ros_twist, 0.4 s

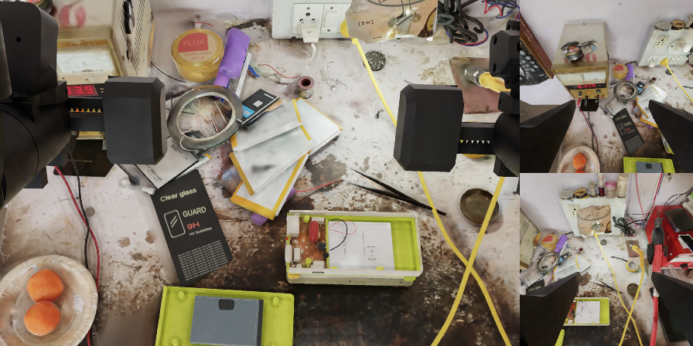R 347 -179 282, 75 0 -67, -1 -100 -1, 85. L 349 180 290, 77 0 -64, -1 -100 -1, 86. Camera 65 12 683, 48 1 -88, 2 -100 0

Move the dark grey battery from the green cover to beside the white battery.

right_twist: {linear: {x: -0.077, y: 0.135, z: -0.115}, angular: {x: -0.28, y: 0.36, z: 0.81}}
right_gripper: {position: 0.085}
left_twist: {linear: {x: -0.002, y: 0.040, z: 0.000}, angular: {x: 0.01, y: 0.00, z: 0.12}}
left_gripper: {position: 0.086}
